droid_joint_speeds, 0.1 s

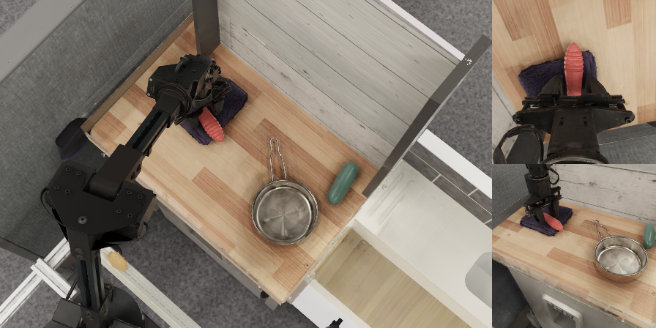R joints 21 21 14 2 55 -57, 319 117 29, -1 0 -100, -97 25 1, 29. Camera 100 -168 1037, 19 17 -97, 66 -75 0

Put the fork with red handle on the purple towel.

[-0.10, -0.23, -0.21, -0.04, 0.45, 0.12, 0.37]
